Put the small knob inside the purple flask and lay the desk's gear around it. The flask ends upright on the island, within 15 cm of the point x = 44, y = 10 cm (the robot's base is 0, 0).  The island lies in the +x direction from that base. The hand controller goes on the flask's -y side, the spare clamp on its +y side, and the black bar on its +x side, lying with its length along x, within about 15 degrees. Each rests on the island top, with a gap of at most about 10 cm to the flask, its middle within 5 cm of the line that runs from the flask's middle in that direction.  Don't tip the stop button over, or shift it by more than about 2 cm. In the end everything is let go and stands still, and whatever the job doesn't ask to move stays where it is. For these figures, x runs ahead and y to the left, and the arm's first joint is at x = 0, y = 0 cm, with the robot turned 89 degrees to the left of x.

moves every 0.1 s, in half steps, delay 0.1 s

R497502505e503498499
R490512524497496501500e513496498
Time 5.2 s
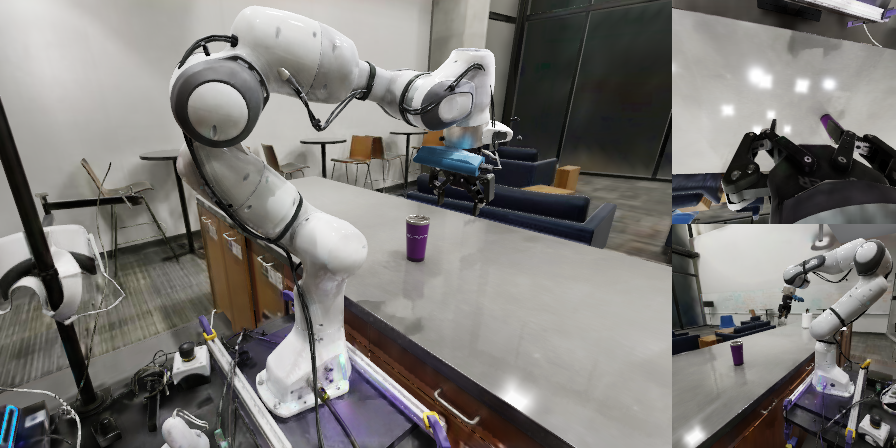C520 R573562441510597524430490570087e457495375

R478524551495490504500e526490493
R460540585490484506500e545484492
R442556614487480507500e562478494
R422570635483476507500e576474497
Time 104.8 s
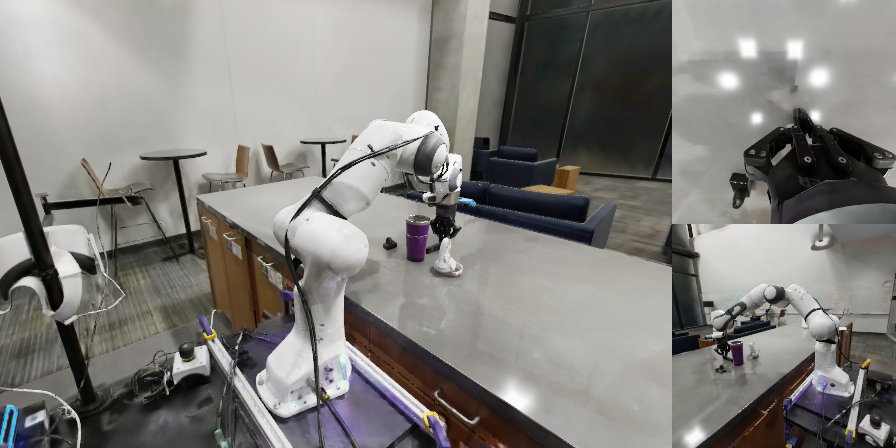C520 R601631549501600496559497419018e540524456

R507500508506508501490
R507500508506508501490
R507500508506508501490
R507500508506508501490
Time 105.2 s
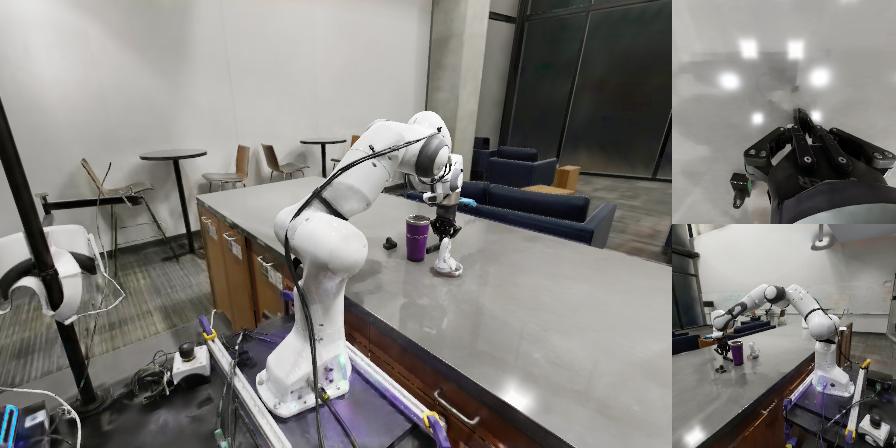C520 R602631549500600497559497419018e541524455

R507500508506508501490
R507500508506508501490
R507500508506506501490
R507500508506506501490
R507500508506506501518
R507500508506506501518
R507500508506506501518
R507494508506508501510
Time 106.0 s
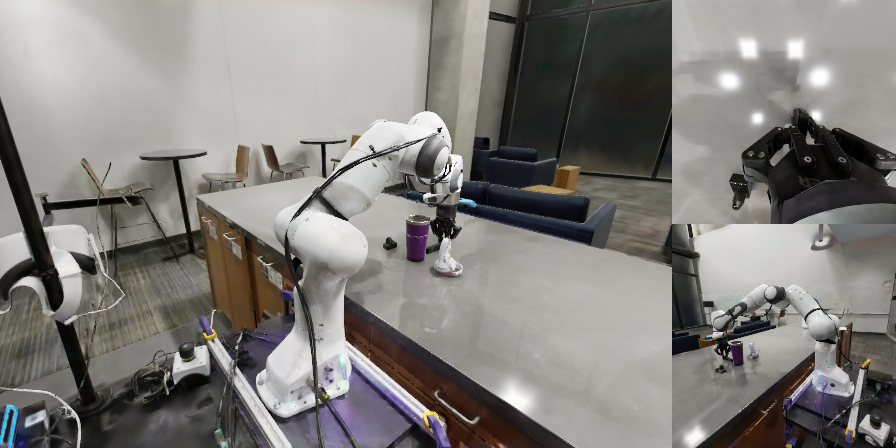C520 R602632548500600497559497419030e541524456

R500500500500500500500
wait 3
R500480500
R500460500
R498438499
R498416499
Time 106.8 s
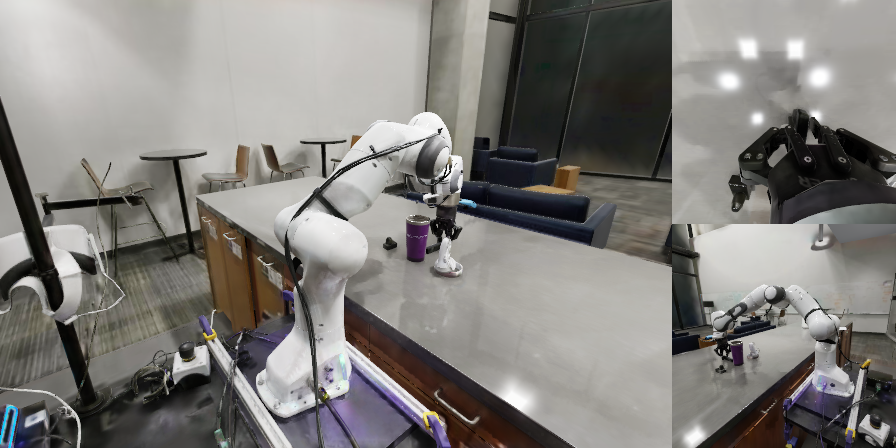C520 R602632549500600497559497419036e541524455

R497394496e495462470
R495380493e495458466
R495378488
R497380485
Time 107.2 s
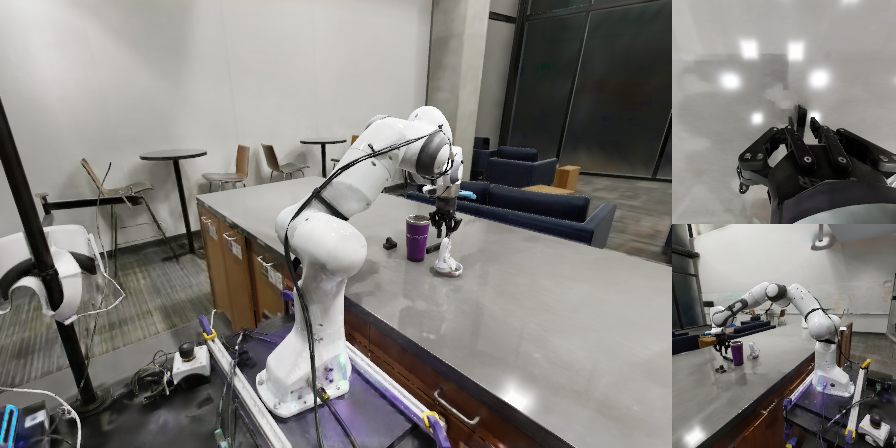C520 R601622550501600497560497420036e541521454

R497410485
R496436486
R495458488
R494470490
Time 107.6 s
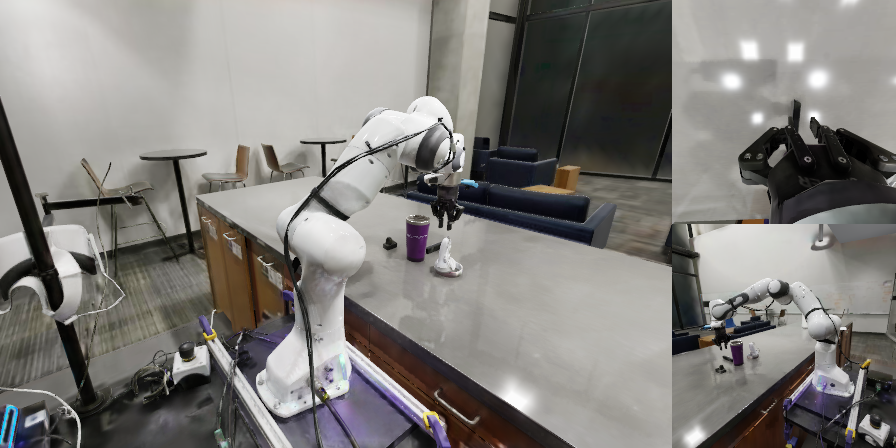C520 R602613549501600498560497420036e540518451

R494470490
R497472492
R498476495
R497484496
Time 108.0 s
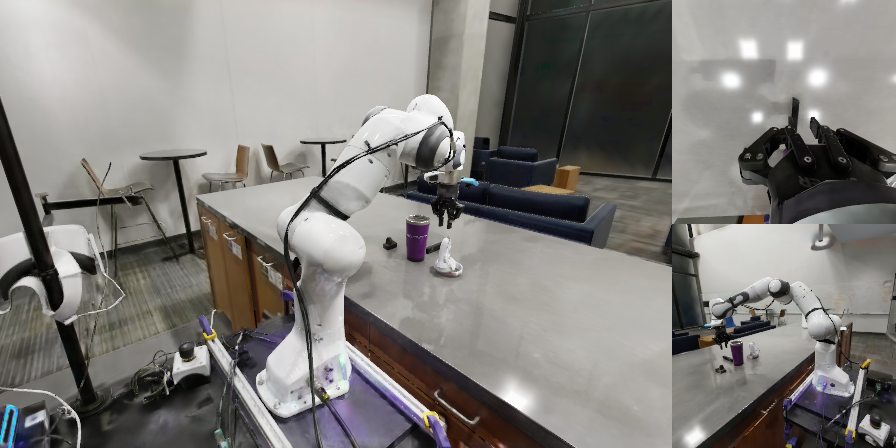C520 R601610548501600497559497420036e539517451

R496494500
R496502503
R496506503
R496506503
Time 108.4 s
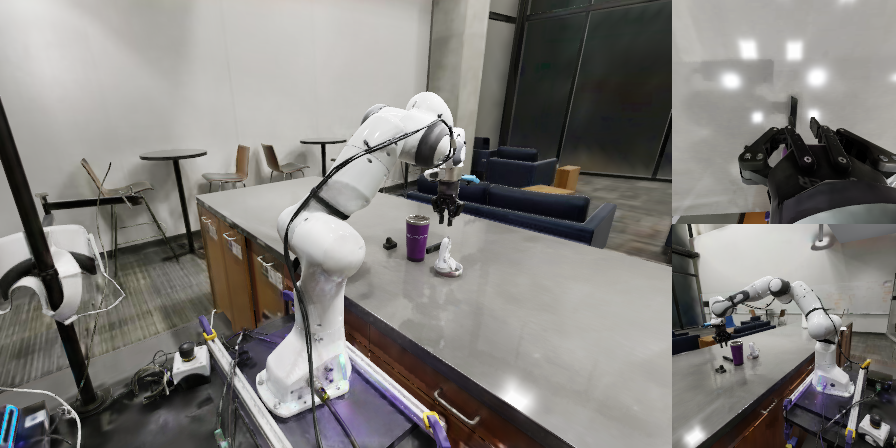C520 R601608548501600496559497419036e539516450

R499506502
R499506502
R500506500
R500506500
R502504501
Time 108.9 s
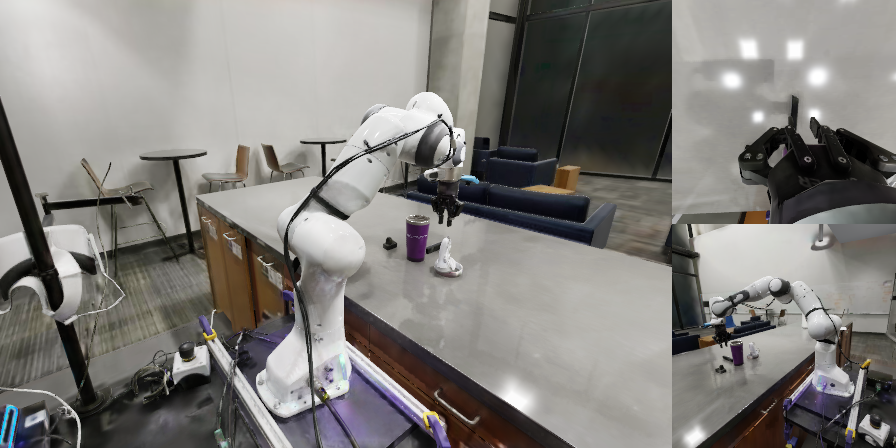C520 R601609548500600497559497419036e539516450

R502504501
hold
hold
hold
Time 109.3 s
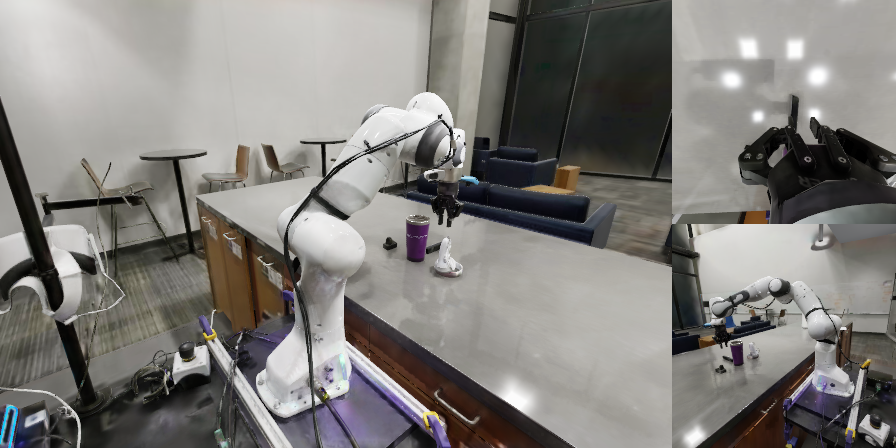C520 R601609548500600496559497419036e539516450

R504500502
hold
R504500502
hold
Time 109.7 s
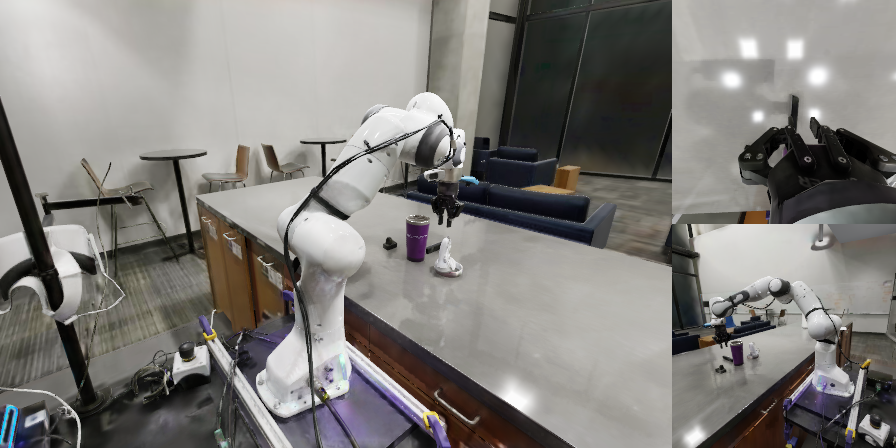C520 R601609548500600496559497419036e539516450

hold
R503498504
R503498504
R503498504
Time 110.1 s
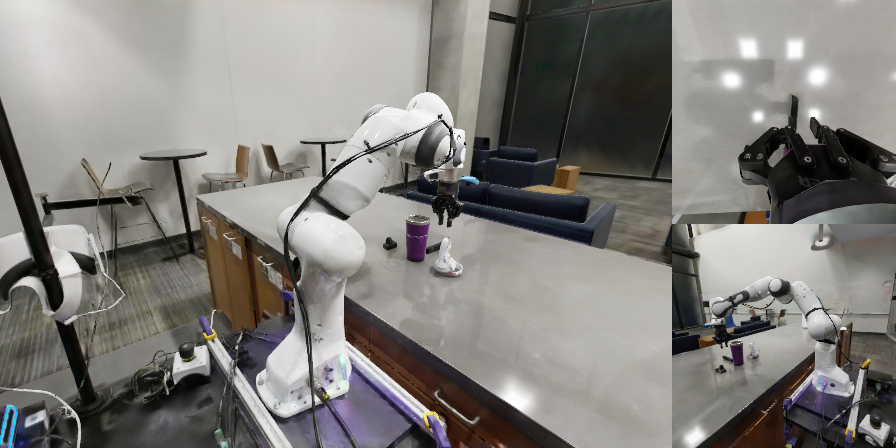C520 R601609547500600496559497419036e539516450

hold
hold
hold
hold
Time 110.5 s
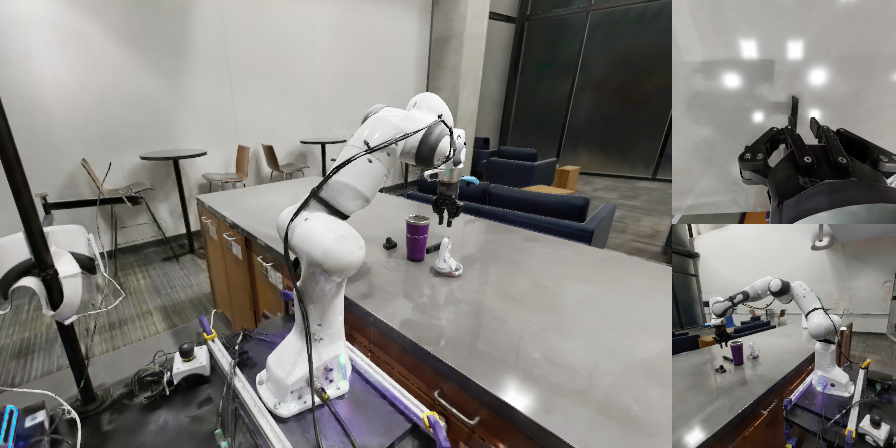C520 R601609548500600497559497419036e539516450

done
